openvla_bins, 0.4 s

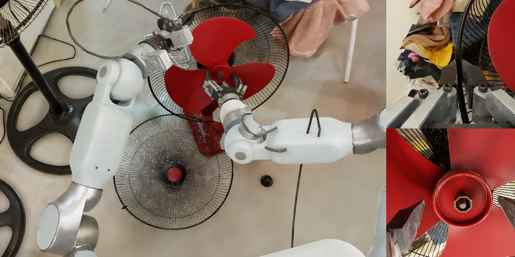R 83 -165 1162, -14 -70 70, -96 -9 -28, 83. L -3 -305 1030, 55 -66 51, 41 74 53, 8. Camera 1433, 0 -41 -91

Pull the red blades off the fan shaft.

127 127 128 128 128 128 56 128 128 128 128 128 128 0
